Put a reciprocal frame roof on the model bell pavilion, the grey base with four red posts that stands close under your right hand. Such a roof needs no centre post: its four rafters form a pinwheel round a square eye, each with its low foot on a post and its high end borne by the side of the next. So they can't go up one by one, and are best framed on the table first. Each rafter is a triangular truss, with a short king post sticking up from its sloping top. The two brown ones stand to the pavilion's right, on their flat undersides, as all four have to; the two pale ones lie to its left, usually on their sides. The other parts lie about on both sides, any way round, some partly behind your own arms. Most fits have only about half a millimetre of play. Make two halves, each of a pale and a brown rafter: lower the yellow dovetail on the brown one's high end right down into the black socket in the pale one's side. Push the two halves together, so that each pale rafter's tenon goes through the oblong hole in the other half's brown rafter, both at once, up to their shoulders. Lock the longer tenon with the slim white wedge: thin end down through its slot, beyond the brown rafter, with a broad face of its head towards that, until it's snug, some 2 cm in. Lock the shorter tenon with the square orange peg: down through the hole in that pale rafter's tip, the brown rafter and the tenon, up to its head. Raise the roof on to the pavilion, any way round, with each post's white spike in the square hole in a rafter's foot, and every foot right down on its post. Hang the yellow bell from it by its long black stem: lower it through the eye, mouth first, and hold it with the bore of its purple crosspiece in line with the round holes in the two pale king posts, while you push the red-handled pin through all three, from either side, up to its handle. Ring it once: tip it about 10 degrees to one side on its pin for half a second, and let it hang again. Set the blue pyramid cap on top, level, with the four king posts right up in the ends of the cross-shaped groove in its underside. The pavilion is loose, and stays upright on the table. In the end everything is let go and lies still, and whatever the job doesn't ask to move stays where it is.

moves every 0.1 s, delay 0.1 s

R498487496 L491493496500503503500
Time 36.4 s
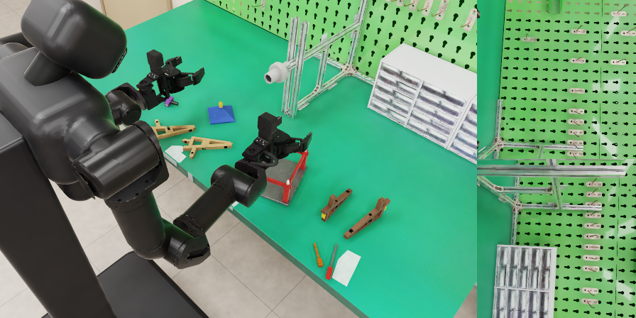C546 R552717497566498575575497434108e462710384 L466711572565491576576497435108e362710471

R495473493499499500500 L483485493501505507500
R500472475491494497500e522497458 L471485497503510514500e444486522
R505480459483489496500e538491438 L466490498503515519500e435477532
R509487450478486493500 L463491501504516522500
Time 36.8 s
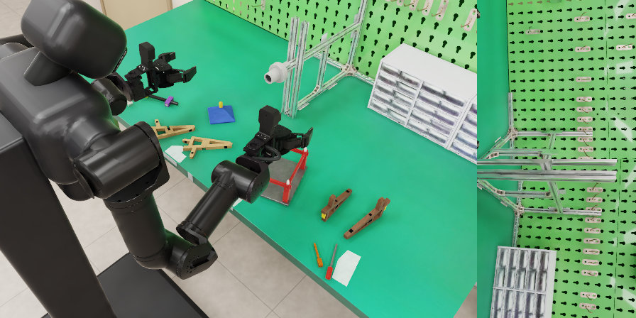C546 R552709488560508580580488441108e467708373 L457707570576503565564511424108e348705477

R510490449477486493500 L464491500504516521500
R514492447477487493500 L463490501504516521500
R514491448477486493500 L463492502504515522500
R514493448476486494500 L464491503504515522500
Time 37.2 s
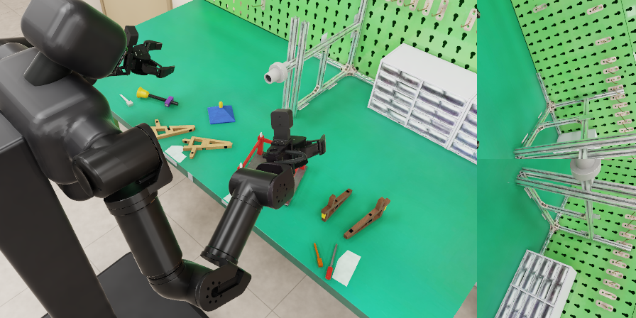C546 R555707468542532585589467468108e483697350 L442704570585526546538530412108e328691489

R514493448476487494500 L464492502503515522500
R514492448477487493500 L464492502504515521500
R513494448477486493500 L464493502504516521500
R513495448476486494500 L463494503503516522500
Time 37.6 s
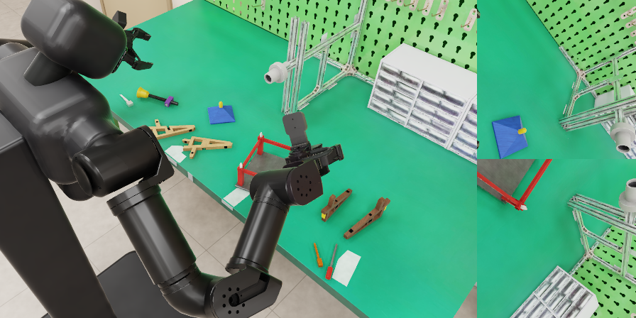C546 R558705450530554579590456496108e494680335 L430702570583547529509540409108e317676497

R515496447476486494500 L463493504503515522500
R515496447476486494500 L464493504503515521500
R514498447476487495500 L464493503503515521500
R513497448476487495500 L464493503503515521500
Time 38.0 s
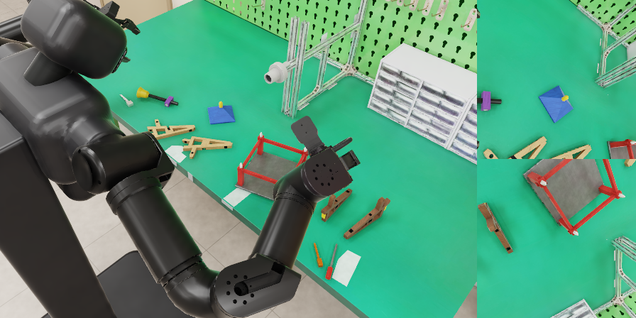C546 R563702429519577562583454531108e499661326 L415699570569571512474541412108e313661504

R512497449477487495500 L465492503503515520500
R511497456480489496500 L467493504503514519500
R510497463483490497500 L468493503502514519500
R506498480491495498500 L482496502501508511500
